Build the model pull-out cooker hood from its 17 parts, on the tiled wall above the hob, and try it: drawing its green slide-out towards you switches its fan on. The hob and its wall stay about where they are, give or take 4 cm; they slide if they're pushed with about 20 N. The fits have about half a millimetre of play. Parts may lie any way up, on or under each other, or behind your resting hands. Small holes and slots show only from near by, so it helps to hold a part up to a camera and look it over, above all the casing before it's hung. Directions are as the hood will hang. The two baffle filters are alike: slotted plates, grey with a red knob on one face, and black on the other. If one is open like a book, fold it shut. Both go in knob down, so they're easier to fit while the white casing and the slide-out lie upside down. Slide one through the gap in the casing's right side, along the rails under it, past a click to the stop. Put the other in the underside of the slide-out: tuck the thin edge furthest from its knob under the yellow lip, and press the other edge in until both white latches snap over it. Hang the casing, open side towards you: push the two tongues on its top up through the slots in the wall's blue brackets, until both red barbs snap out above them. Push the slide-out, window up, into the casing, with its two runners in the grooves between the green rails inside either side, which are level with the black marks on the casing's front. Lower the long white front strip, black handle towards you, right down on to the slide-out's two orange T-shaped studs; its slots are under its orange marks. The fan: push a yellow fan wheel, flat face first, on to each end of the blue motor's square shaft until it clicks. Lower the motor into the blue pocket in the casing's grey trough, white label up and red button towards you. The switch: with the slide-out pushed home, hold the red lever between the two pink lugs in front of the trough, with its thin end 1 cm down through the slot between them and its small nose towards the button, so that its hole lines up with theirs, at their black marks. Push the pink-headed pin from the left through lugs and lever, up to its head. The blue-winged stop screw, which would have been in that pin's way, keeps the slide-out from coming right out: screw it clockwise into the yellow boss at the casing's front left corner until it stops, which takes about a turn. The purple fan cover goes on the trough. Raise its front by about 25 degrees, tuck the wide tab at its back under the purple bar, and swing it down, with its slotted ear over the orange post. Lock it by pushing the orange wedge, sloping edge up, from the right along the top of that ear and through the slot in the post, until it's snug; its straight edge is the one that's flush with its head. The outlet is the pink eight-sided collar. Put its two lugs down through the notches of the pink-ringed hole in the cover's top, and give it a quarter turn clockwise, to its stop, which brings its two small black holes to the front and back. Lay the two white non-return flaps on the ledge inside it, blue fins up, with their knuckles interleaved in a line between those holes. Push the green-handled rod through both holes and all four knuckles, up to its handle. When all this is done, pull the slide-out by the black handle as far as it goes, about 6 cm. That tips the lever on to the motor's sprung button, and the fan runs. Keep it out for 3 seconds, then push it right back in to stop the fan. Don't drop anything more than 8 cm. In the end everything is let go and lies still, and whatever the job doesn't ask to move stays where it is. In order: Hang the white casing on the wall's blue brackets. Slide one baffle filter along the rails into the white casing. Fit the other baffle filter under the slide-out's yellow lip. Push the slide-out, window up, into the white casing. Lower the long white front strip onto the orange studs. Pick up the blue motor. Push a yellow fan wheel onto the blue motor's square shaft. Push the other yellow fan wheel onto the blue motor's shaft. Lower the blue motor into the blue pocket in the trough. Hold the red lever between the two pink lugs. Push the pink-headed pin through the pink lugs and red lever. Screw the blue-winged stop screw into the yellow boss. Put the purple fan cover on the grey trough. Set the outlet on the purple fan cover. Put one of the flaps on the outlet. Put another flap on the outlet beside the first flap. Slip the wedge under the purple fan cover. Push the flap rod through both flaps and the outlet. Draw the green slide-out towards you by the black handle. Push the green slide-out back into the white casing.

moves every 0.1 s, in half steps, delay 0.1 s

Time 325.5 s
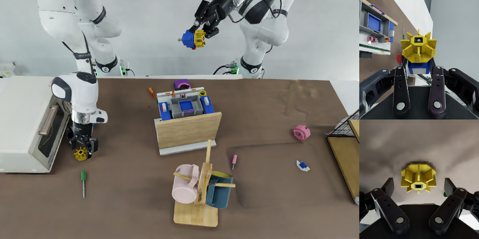C554 R399720360477586455588499453084e399590471 L514617426433539437458410488040e633592546

R500500506
hold
hold
R498500498500500500460
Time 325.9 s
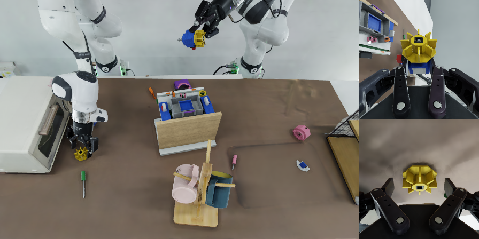C554 R399720361477586455588499453084e399590472 L514617426433539437458410488040e633592546

R498500498500500500460
R498502498500500500460
R498502498500500500460
R498502498500500500460
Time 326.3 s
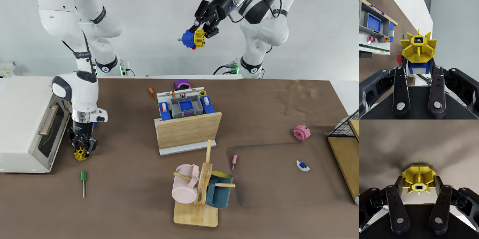C554 R399720361477586455588499453056e399590472 L514617426433539437458410488040e633592546

R498502498500500500460
R498502498500500500460
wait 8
R500490498
R500480500
R500462500
R500446500
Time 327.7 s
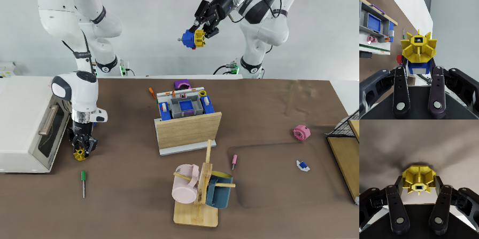C554 R399719361477586455588499453056e399589473 L514617426433539437458410488040e633592546

R502424506502506498490
R504410516504514496490
R519406536510532490490
R533406555514548484490
